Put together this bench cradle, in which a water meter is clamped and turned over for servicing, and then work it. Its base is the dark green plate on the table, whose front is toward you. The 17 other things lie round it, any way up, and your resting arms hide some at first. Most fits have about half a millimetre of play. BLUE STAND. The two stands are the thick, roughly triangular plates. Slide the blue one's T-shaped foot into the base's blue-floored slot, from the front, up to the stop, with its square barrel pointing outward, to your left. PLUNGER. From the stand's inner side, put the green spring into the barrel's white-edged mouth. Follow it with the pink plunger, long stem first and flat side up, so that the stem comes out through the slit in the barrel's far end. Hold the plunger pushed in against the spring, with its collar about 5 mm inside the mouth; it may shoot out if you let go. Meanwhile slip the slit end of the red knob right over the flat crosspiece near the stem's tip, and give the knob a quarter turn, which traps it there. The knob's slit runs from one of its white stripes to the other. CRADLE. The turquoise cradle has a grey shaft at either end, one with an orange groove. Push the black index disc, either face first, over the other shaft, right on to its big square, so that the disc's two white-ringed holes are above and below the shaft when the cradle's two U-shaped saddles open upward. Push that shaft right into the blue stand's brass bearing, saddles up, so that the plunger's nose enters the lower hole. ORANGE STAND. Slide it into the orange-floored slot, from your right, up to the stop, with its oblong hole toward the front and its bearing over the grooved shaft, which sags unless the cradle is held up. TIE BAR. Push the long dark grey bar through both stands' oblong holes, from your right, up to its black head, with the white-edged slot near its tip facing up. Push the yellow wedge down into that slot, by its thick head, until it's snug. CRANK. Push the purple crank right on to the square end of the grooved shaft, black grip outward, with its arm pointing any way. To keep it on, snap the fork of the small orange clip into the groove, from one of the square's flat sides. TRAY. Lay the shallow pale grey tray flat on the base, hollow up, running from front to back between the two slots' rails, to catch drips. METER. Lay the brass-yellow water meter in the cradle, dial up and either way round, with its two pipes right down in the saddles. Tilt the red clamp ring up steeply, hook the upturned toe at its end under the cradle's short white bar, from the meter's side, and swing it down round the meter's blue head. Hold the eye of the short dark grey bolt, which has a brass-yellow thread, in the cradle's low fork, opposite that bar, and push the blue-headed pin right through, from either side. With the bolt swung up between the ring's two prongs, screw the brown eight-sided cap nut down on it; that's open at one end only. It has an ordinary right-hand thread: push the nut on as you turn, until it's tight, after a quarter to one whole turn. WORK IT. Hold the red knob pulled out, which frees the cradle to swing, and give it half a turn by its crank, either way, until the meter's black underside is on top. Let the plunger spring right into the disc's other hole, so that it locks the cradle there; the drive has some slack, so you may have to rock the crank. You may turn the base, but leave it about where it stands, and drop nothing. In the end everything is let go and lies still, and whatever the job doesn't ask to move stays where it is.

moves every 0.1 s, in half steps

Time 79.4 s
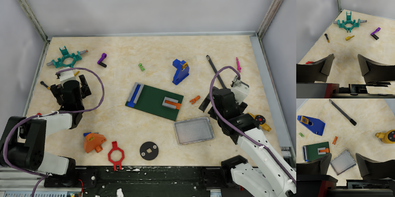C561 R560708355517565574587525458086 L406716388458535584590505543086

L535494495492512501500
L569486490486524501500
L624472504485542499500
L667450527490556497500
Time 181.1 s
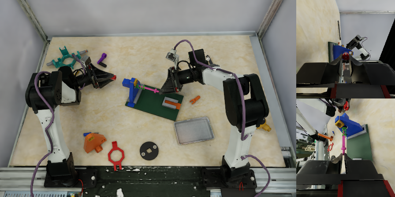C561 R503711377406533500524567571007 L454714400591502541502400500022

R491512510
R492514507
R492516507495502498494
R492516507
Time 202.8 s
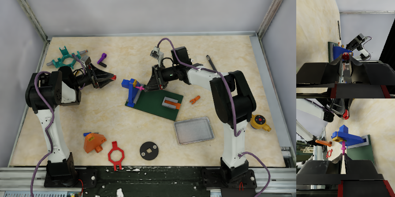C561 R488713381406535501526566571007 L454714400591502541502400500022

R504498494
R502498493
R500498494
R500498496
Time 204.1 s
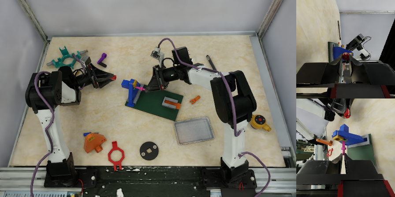C561 R489713380406535499524567570007 L454714400591502541502400500022

R494506507
R493506509
R494504511
R494504513
R494504513
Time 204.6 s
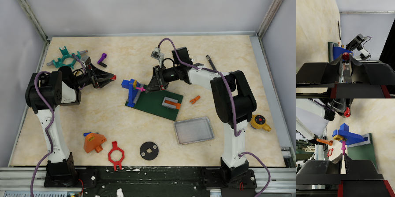C561 R489713380406535499524567570007 L454714400591502541502400500022

R494504513
R494506511
R495508510
R495508508
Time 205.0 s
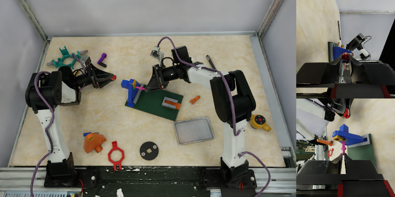C561 R489712381406535499525568569007 L454714400591502541502400500022

R498508505
R499508503
R499506503
R499504503
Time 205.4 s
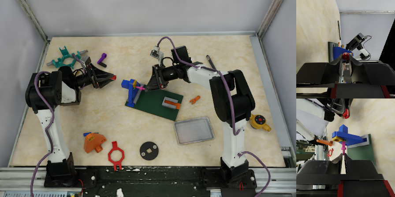C561 R488713381406535499525568569007 L454714400591502541502400500022

R499504503
hold
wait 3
R496502501
R495502504
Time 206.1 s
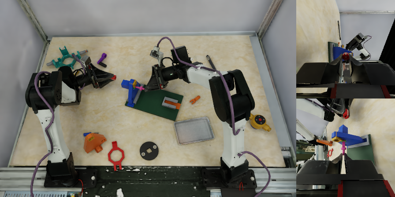C561 R488713381406535499524568569007 L454714400591502541502400500022

R493502503
R491502504
R488502507
R484502508499502498494
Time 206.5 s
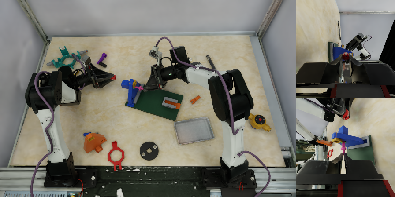C561 R487713382406535498524568570007 L454714400591502541502400500022

R482502509
R481502507
R482502509
R486502508500504496494
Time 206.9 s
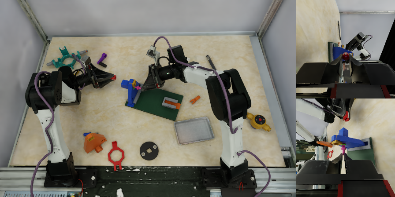C561 R485713382406534498524569569007 L454714400591502541502400500022

R500500500500500500494
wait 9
R496500501501502497494
R494498502505504496494
R489498504503504497494
R485500506
R479500508
R476500509
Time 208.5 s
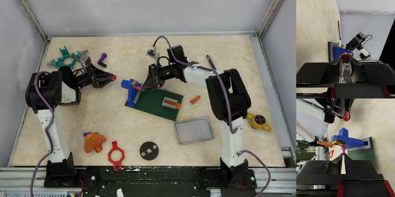C561 R485713382406535498524570568007 L454714400591502541502400500022

R500500500500500500495
hold
R502500499
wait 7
R494500502
R491498504504502499495
R486498508506502498495
R482498509507502497495
R478494509508502499495
R473492508506502500495
R474494510501502502495
R477496513494502502495
R478496515499502503495
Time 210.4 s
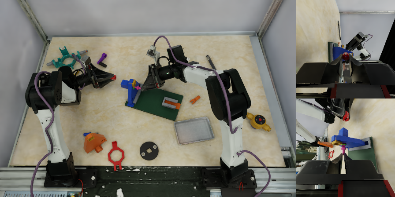C561 R484713382406534497524571566007 L454714400591502541502400500022

R479498517
R480498514514502497495
R479498512523502493495
R478494511527502492495
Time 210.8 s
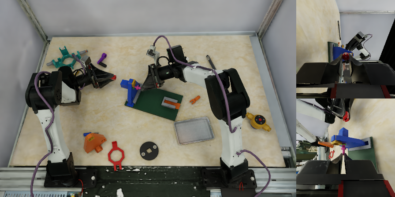C561 R484713382406534497523571567007 L454714400591502541502400500022

R478490504529502493495
R477488502523502493495
R478486500517502494495
R482490503507502497495
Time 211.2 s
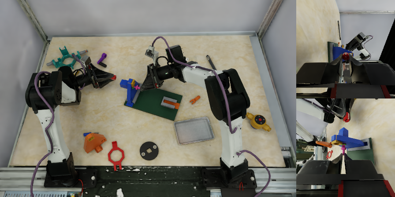C561 R484713383406535498523567571007 L454714400591502541502400500022

R485492506500504500495
R485492506
R486492508
R486492508
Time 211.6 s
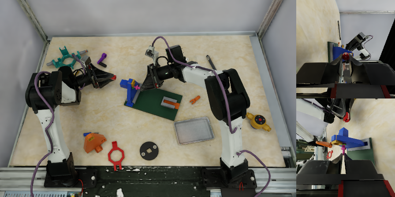C561 R483713383406535498524567570007 L454714400591502541502400500022

R486492508
R486492508
R486492508
R486492508
R486492508
R489494504502502499495
R494496500502500499495
R498498501
R503500501500502500495
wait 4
R510500498
R518498495501504497495
R522498491
R528498489
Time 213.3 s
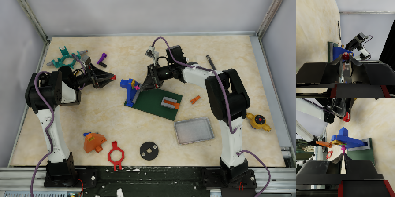C561 R484713382406535498523567571007 L454714400591502541502400500022

R529498487
R531496486496502495495
R535496486494502496495
R535496484492504497495
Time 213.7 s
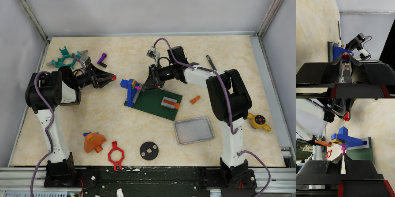C561 R485714382406535499523565572007 L454714400591502541502400500022

R531496481490504497495
R525496482490502497495
R520494486492502497495
R518494486492502497495
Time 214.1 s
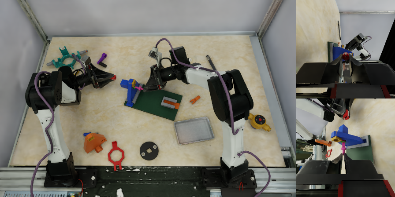C561 R487714382406535499524566572007 L454714400591502541502400500022

R518494486492502497495
R516494487492502497495
R511494489
R504494494
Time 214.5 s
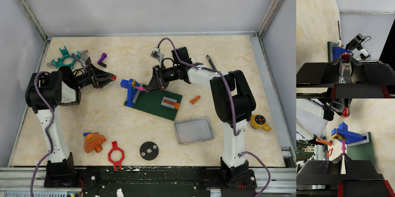C561 R489713380407536499525568569007 L454714400591502541502400500022

R499498496
hold
hold
hold
R499500503
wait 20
R495500504
R491500504
R485500506
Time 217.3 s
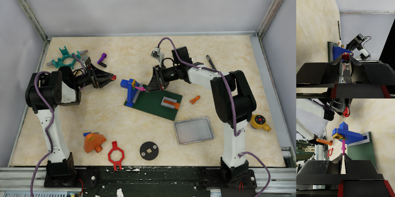C561 R489713380407536499525568569007 L454714400591502541502400500022

R483500511
R480502510
R478506509
R477504507
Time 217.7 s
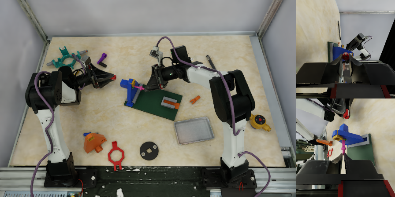C561 R488712381407536499525567570007 L454714400591502541502400500022

R478504509
R478504509
R476504511
R474502510
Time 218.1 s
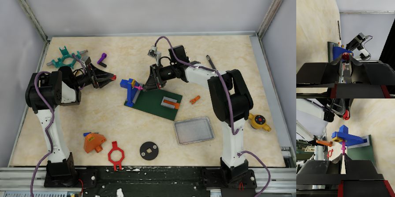C561 R486713382407536498525567570007 L454714400591502541502400500022

R470500512
R472500511
R473500513
R473500513
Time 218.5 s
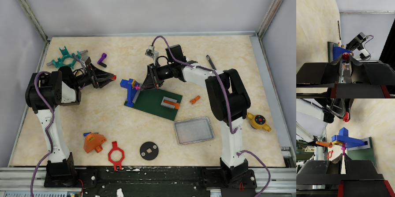C561 R484713382407536498525568569007 L454714400591502541502400500022

R476500511
R500500500500500500494
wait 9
R496500501500502500494
R494500502
R491500504
R485500506
R479500508
R476500509
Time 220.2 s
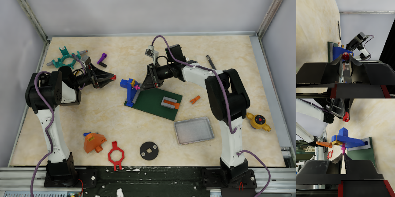C561 R484713382407537498525568569007 L454714400591502541502400500022

R470500512
R500500500500500500495
hold
hold
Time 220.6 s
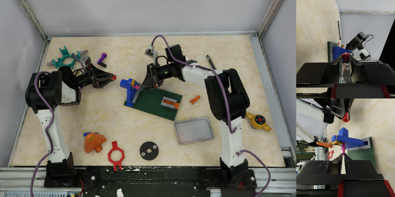C561 R483713383407536498525569568007 L454714400591502541502400500022

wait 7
R494500502
R490498506503502501495
R484496508
R480496510504502500495
R476494509
R471492509503502503495
R475494512498502505495
R477496513492502507495
R478498515496502506495
R477500518502502506495
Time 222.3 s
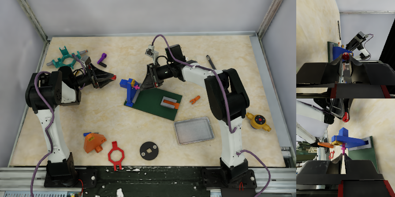C561 R483713382407536497526571565007 L454714400591502541502400500022

R477500518515500501495
R477500518525500497495
R475498514528500495494
R474494510530500495495
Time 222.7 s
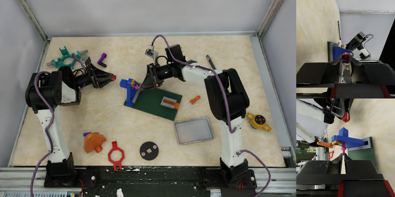C561 R483713383407536497525569568007 L454714400591502541502400500022

R474490506523500498495
R474490504516502498495
R479492506507502502495
R483496511500502504495
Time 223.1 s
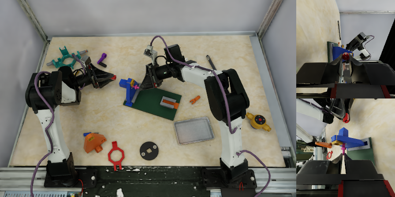C561 R482713383407537499526567570007 L454714400591502541502400500022

R483496511
R483496511
R483496511
R483496511
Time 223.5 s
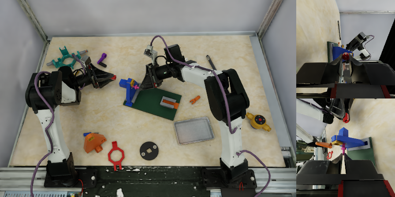C561 R482713383407537499526567569007 L454714400591502541502400500022

R483496511
R483496511
R483496511
R483496511
R486498508503500503495
R491500504501500502495
R493502503
R496500501
R502500499500502500495
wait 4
R506500500
R510498498
R512502498
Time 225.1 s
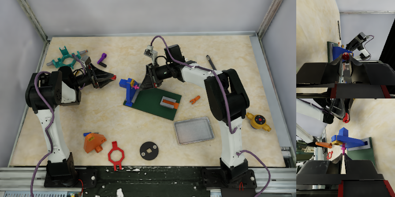C561 R482713383407537499526567570007 L454714400591502541502400500022

R513506499
R513504499
R513504499
R510504498
R510504498
R510504498
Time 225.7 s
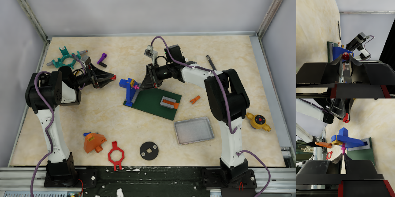C561 R483713383407536499525566570007 L454714400591502541502400500022

R510504498
R507504495
R507502495
R505502496
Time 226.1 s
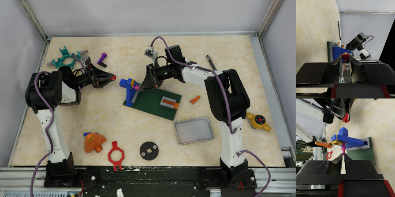C561 R483713383407536499525566570007 L454714400591502541502400500022

R505502496
R503504497
R504504499
R503502497
R503502497
R504504499
R502504499
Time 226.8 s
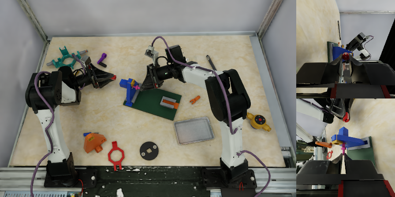C561 R483713382407537499526567570007 L454714400591502541502400500022

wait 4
R496504501
R490504502
R486504503
R484504502
R482504505
R481502507
R478504509
R475504512
R473504513
